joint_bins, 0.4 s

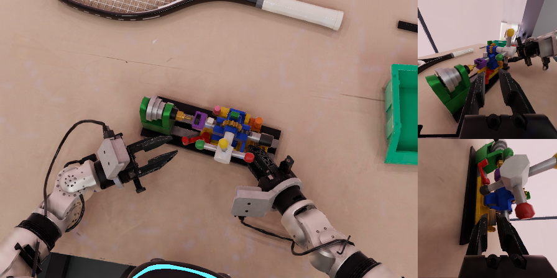R joints -43 -58 69 -10 -7 8 -10, 319 -43 57, 67 66 -33, 47 -3 88, 14. L joints -14 49 -31 11 -50 -27 -39, 292 98 85, 58 -81 4, -81 -58 2, 23. Camera 81 -19 936, 27 6 -96, 22 -98 0

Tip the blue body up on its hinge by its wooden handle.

119 120 121 122 151 126 152 41 128 128 128 128 128 128 128 71
